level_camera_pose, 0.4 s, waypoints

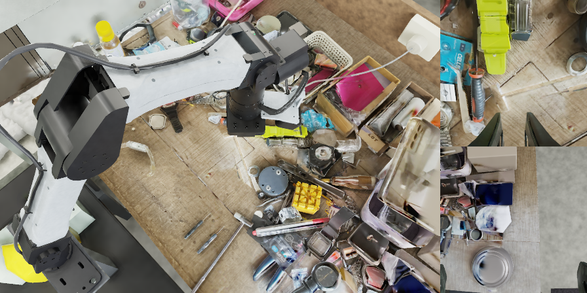R 300 446 -129, 31 89 33, 71 2 -71, 98. L 44 690 327, 2 100 1, 0 1 -100, 19. Camera 759, 0 92 38, 100 0 0
R575611218531589533571502429098 L511673332502600501500501400019

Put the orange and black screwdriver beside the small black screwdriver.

L511675337499600500490500400020
